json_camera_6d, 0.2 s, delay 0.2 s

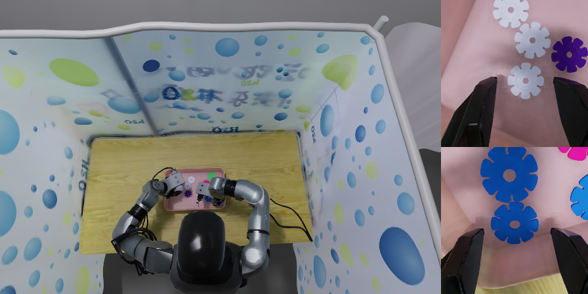R -9 218 1099, -1 36 93, 34 -88 34, 50. L -184 175 1112, 44 11 89, 43 85 -32, 42. Camera 1134, 2 -36 -93
{"right": {"position": [-0.009, 0.218, 1.099], "rotation": [-0.941, -0.320, 0.109, 0.338, -0.877, 0.341], "gripper": 0.050}, "left": {"position": [-0.184, 0.175, 1.112], "rotation": [0.792, -0.518, -0.322, 0.425, 0.848, -0.317], "gripper": 0.042}}

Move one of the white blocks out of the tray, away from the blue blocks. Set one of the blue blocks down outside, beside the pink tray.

{"right": {"position": [-0.007, 0.228, 1.117], "rotation": [-0.942, -0.317, 0.112, 0.336, -0.877, 0.342], "gripper": 0.050}, "left": {"position": [-0.185, 0.187, 1.130], "rotation": [0.797, -0.516, -0.314, 0.423, 0.848, -0.320], "gripper": 0.042}}
